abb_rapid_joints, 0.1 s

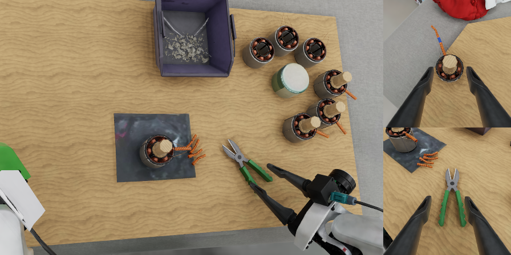R joints -27 -62 82 -12 52 -17 -18, 207 -146 59, 67 56 -48, 64 -77 -1, 40. L joints 0 19 2 -17 -14 37 47, 268 290 100, 66 43 -62, 55 -83 0, 40. Camera 161 202 712, 18 -33 -93, -10 -94 32
T_ROB_R: MoveAbsJ [-26.8,-62.1,82.0,-11.9,52.5,-17.2,-18.1], vmax, fine, tool0;
T_ROB_R: g_MoveTo 40.1;
T_ROB_L: MoveAbsJ [-0.2,18.8,1.5,-17.4,-14.2,36.7,47.0], vmax, fine, tool0;
T_ROB_L: g_MoveTo 39.7;

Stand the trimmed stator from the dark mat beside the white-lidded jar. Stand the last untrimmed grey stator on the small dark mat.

T_ROB_R: MoveAbsJ [-36.4,-55.2,84.8,-11.8,53.3,-14.6,-7.9], vmax, fine, tool0;
T_ROB_R: g_MoveTo 40.9;
T_ROB_L: g_MoveTo 40.9;
